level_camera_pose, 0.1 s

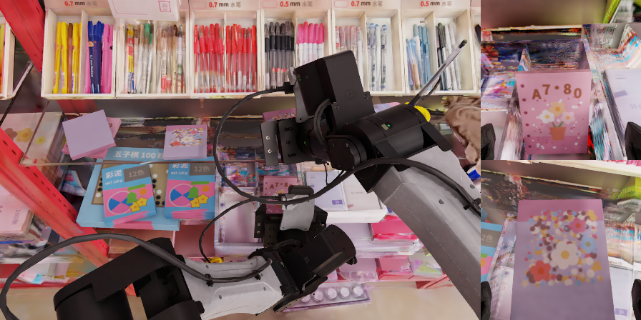R 100 433 356, -14 74 65, 98 -1 22, 97. L 101 603 310, 0 36 93, 100 1 0, 89. Camera 712, 1 82 58, 100 -1 0
R525608339486574565598499522097 L525651327500536593600501500089

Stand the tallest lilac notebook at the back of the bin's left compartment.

R525611340486574565598500521098 L524650326499536593600502500089
